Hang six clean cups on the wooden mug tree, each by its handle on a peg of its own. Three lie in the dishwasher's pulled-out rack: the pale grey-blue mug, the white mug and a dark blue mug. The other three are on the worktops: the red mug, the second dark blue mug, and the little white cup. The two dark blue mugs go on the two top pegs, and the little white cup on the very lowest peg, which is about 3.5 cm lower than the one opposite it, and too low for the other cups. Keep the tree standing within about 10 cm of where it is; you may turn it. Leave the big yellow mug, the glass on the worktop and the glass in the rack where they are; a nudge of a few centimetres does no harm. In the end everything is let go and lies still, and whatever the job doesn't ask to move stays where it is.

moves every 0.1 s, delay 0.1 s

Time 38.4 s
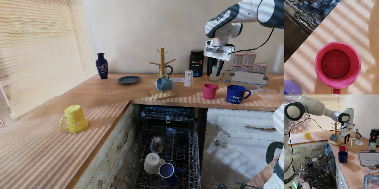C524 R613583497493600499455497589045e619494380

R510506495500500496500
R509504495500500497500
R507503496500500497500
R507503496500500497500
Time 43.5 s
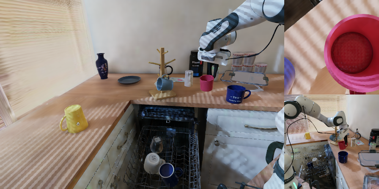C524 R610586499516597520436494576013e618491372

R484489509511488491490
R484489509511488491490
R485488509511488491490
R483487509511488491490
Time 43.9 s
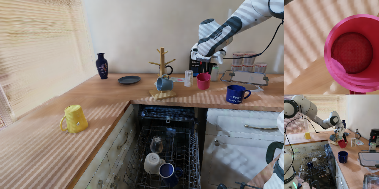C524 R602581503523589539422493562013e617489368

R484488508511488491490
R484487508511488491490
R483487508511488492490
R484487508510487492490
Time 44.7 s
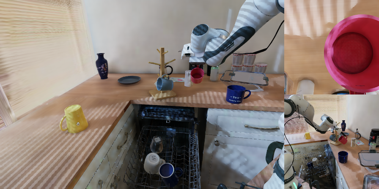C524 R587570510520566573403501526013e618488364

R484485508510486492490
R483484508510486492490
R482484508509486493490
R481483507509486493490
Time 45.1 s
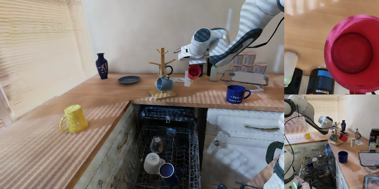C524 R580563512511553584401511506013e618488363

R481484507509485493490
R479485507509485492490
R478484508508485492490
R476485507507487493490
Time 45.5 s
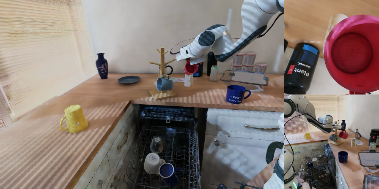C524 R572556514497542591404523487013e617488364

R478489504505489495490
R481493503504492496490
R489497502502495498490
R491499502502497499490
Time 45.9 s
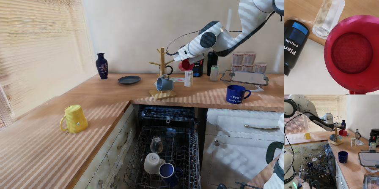C524 R564552515489537592407530477013e616489366

R490500501501498498490
R489499502501498499490
R490500502501498499490
R493501502
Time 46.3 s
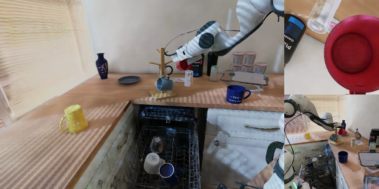C524 R561552515487535593409532475013e615489366

R492500501501498499490
R491499501
R493500502501498499490
R496500502
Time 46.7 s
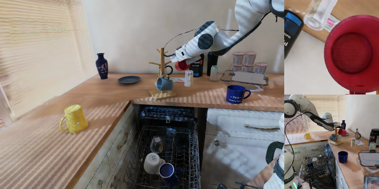C524 R558552515485535593410533473013e615489367

R499500501
hold
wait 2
R495502500
R490504500
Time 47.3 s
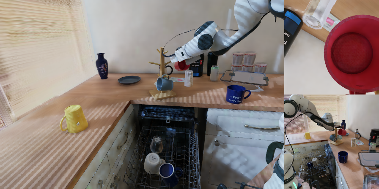C524 R558552515484534593410533472013e614489367

R486506499
R486506498
R486504496
R487504496
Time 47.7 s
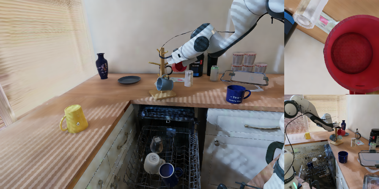C524 R552554514484534593410533472013e613490368

R486505496
R487506497
R492504498
R494503499
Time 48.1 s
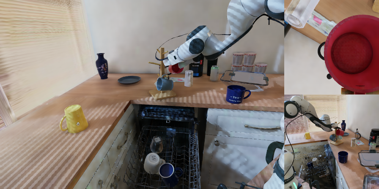C524 R546556512484534593410533472013e612490368

R495502499
R492503498
R493503498
R498505500
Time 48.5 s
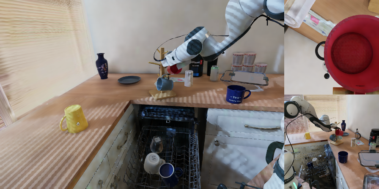C524 R544557512484534593410533472013e611490369

R502507501
R502506501
R501503500
hold
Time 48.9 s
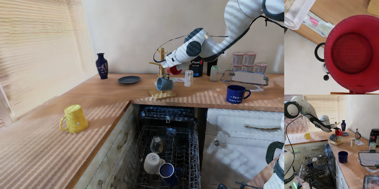C524 R544558512484534593410533473013e611491369

hold
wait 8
R500502500499500500520
R500502500499500500520
R500500500499500500515
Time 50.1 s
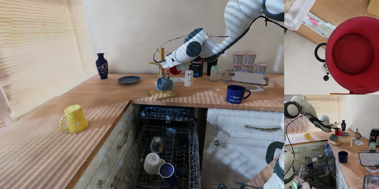C524 R545560512485535592410533472030e611491369

R499495502
R500497501
hold
hold
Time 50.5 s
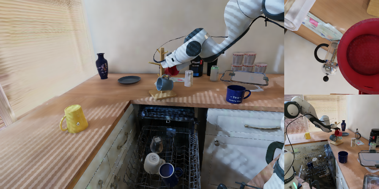C524 R544559512484535592410533472031e611491369

hold
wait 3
R502495488
R504491476
R505488466501500500514
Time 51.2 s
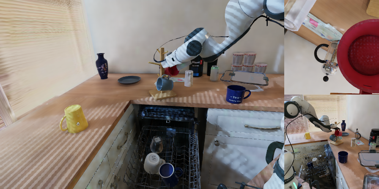C524 R545557508484535592410533472031e612489366

R505488466501501500514
R501497468499502502507
R497503468498503503500
R491514472497504504500
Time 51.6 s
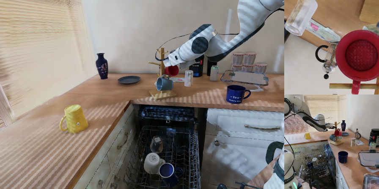C524 R546554494485536592408530473044e617486356

R487521476496505506500
R485526481495506507500
R486526482495506507500
R485527483495506508500
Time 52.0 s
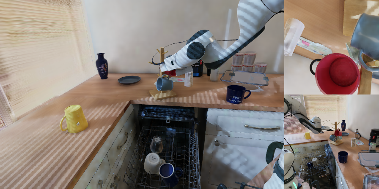C524 R540566484488542590404517480044e616486354

R486527484495507508500
R487529486494508507500
R486529486494508507500
R487530486495508508500
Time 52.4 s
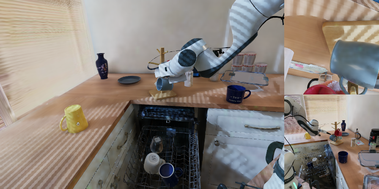C524 R535576478493548587401506488044e613486356

R489530486495508508500
R490531486494508507500
R491530486494509508500
R491530486494510508500
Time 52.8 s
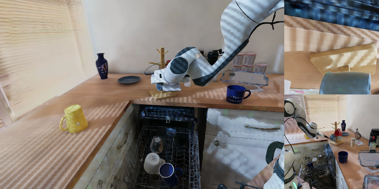C524 R532589472497556583400493501044e609488360

R492531486494510508500
R492531486494510508500
R492530486495510508500
R492530485494510507500
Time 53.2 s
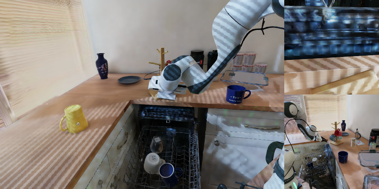C524 R529604465502564577404481519044e603491365

R492530484494511507500
R493530484494511508500
R493530483495511507500
R493529482495511507500
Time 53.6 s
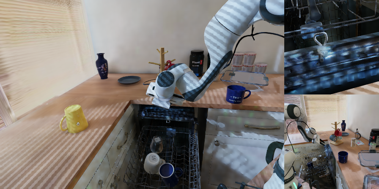C524 R527615459506571570410474534044e599493368

R493528481495511507500
R493527479495511507500
R494527479494511507500
R493526478494511507500
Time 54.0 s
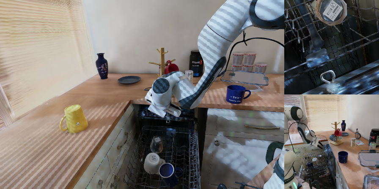C524 R524627450510577563420469551044e595496372

R493526478495512507500
R494526477495512506500
R493526476495511506500
R493525476495512506500
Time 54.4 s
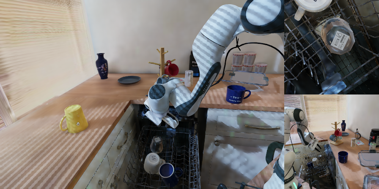C524 R522638440512583554434466567044e590499374

R493525476494512506500e486508503
R493525476494512506500
R493525477495512506500
R495527478495512505500
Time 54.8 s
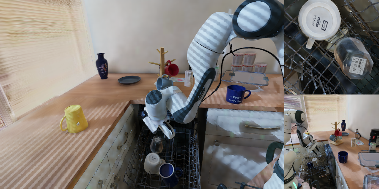C524 R520648430513589544450467580044e585503376

R494528478494512505500
R493528479495512506500
R493528480495512506500
R496518488497507503500
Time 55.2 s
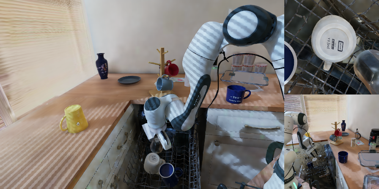C524 R518660421513593534469471590044e581508380

R497516494498506502500
R497516494498507503500
R498522491497506503500
R498514496498504502500
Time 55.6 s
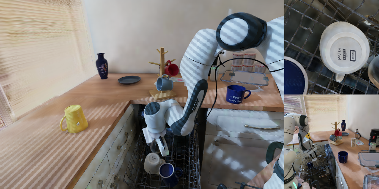C524 R518667418512595529478474594044e578512382

R498509500
R499509501500502500500
R500513500
R499510501500501501500
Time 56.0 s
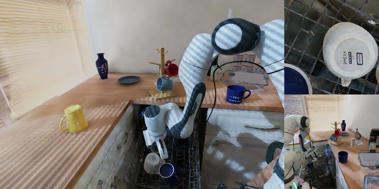C524 R518671418513595528481475595044e577515384

R498508501500501501500
R499508500500501501500
R499509500500502501500
R500507500
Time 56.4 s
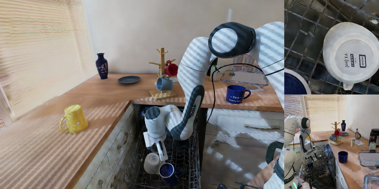C524 R517674418512596527484475596044e575517385

R499504501
R499502500
hold
hold
